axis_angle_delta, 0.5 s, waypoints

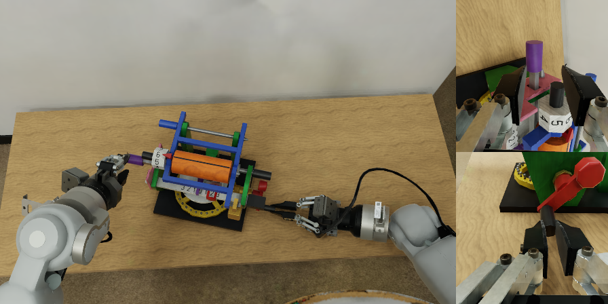R 414 -79 247, 26 93 -26, 96 -27 2, 14. L 490 232 376, 68 -18 -71, 68 -19 71, 36. Camera 129 45 1214, 41 -3 -91, -6 -100 0

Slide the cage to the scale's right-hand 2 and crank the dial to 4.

right position: 0.0 0.0 0.0; rotation: -0.19 0.16 0.97 0.1; gripper: 0.0
left position: 2.1 -0.9 -4.0; rotation: 0.05 -0.15 -0.99 0.5; gripper: 3.6
